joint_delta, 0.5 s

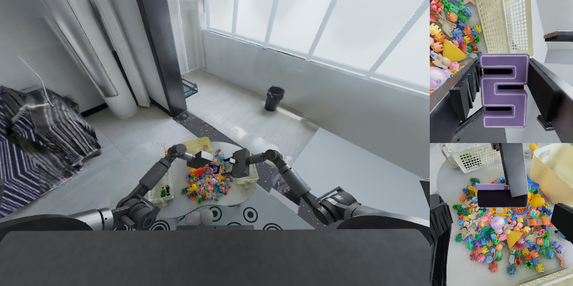R joints 120 -76 -106 -63 56 66 -64, 530 -60 225, 14 75 -64, 98 -18 0, 96. L joints 54 104 -85 -50 -30 64 -15, 559 -2 198, 8 -78 -63, -11 -63 77, 39. Torso joints 11. Base. Camera 62 -2 1029, 64 0 -77, 0 -100 0

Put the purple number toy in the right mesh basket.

L500500500500500500500486 B503524528
